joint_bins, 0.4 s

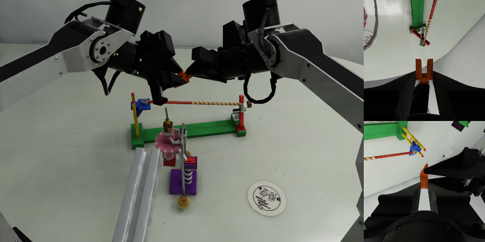R joints 23 95 88 -33 -34 22, 379 -19 310, 35 76 -54, -44 65 62, 11. L joints -29 96 92 -38 20 43, 376 7 297, 43 -64 -63, 90 28 33, 26. Camera -122 -37 708, 66 5 -75, 8 -100 0

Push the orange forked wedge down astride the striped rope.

128 128 127 129 127 127 0 128 129 130 126 128 128 106
